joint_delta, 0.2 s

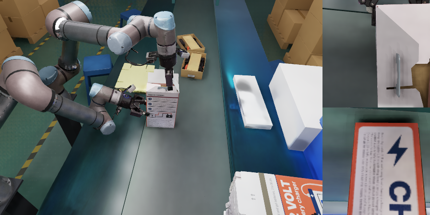R joints 130 -42 95 -203 -121 18, 611 209 118, 91 8 -42, -8 100 1, 69. L joints 69 -61 55 -90 -87 -26, 726 185 331, 12 1 -99, -10 100 0, 88. Camera 789 -594 961, -10 70 -71, 99 14 0

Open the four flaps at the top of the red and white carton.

R502501503503502500459 L500500500503500500499
